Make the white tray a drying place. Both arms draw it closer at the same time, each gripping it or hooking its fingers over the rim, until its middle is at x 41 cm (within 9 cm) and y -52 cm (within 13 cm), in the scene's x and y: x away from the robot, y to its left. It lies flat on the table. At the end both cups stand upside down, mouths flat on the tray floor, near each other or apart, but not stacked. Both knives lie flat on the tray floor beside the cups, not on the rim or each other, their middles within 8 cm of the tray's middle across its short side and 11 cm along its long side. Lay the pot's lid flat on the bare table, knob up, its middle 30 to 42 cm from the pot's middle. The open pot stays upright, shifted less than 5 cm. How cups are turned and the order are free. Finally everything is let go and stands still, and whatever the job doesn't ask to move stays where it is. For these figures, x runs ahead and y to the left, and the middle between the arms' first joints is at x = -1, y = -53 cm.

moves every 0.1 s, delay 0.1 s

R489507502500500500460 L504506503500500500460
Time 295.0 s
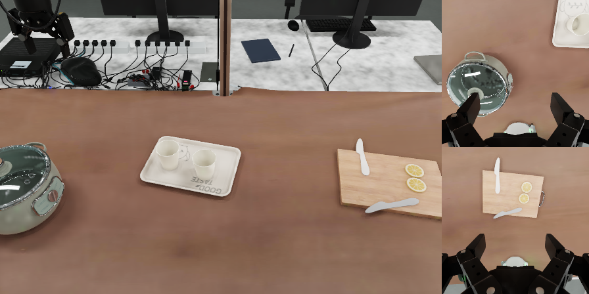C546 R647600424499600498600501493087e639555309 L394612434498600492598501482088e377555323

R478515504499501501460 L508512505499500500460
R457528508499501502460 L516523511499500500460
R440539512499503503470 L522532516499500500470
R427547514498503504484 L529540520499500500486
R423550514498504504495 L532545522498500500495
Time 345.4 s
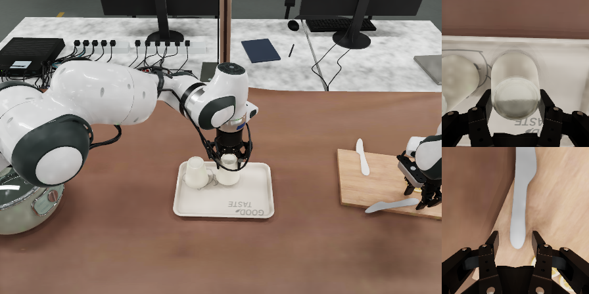C546 R648715404500600499474501596052e645560330 L506703427500600499600500502059e426594348

R497508504 L499504496
R496507504 L499504496
R496507504 L499503495
R496508503 L498503495
R495509502 L498503495
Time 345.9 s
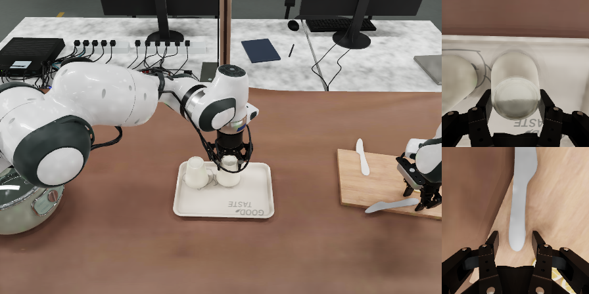C546 R649716405501600499474501596052e647561332 L507705426500600499600500502059e426595348

R495509501 L497504495
R495509501 L497504494
R494506500 L497504494
R494502500 L497502495
R494502500500501501460 L497502495501499500515
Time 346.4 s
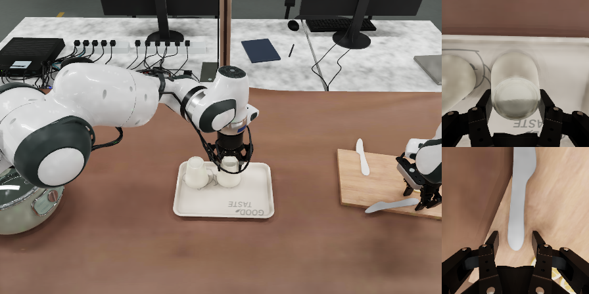C546 R649716405501600500474500596052e647561332 L507705426500600499600500502059e427595348

R494502500500501501460 L497502495501499500515
R494502500500501501460 L496502494500499501515
R493504497499500501465 L495502494500499501509
R493505497499500502476 L495502494
R493505497499500502476 L495502494
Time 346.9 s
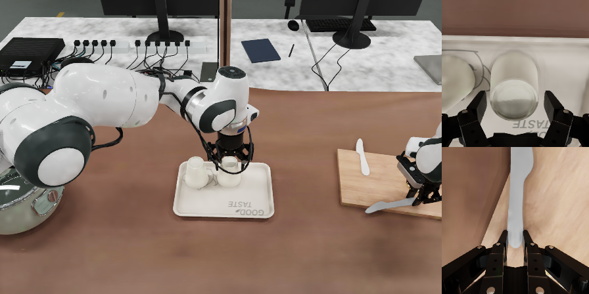C546 R649716406501600501474500597024e646561332 L507705426500600500600500502074e427595348

R493505497499500502476 L495502494
R493505497 L496501494
R493505497 L496501495
R493505497 L497499496
R493505497 L498498497
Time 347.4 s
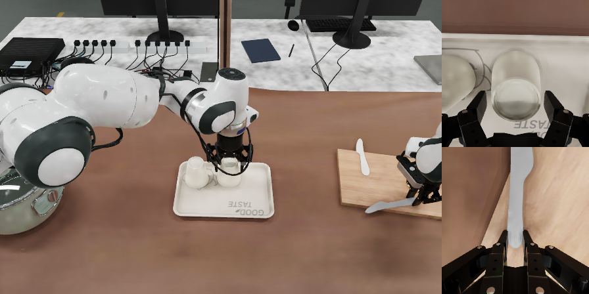C546 R649716406501600501474500597024e646561332 L507706425500600499600500501074e427595348

R493496497 L498483497
R493486497 L498470497
R494473497 L498446497
R496461496 L496426496
R501454498 L495426494
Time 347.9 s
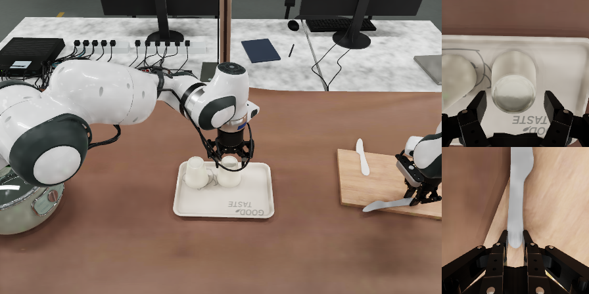C546 R647715406498600499475500597024e645560331 L508700426501600500600499501074e426592347

R506450499501499497490 L495434494
R508459499502499496490 L495459495
R507470498502499497490 L496481495
R506479497502499498490 L497495496
R505485496 L497499496
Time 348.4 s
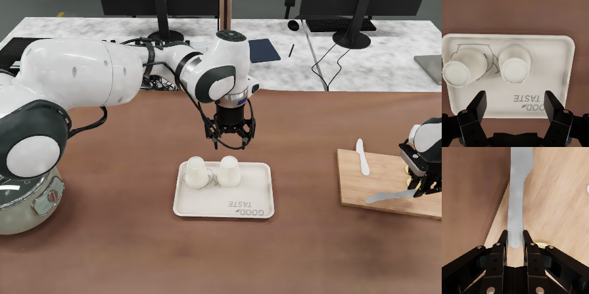C546 R646705407499600499475501597024e640557323 L507681426501600501600499501074e422585344

R504487495 L497499496
R505487495 L497499497
R505487496 L497499497
R505487496 L497499497
R505487496 L497499497
R505487496 L497499497
R505487496 L498499497
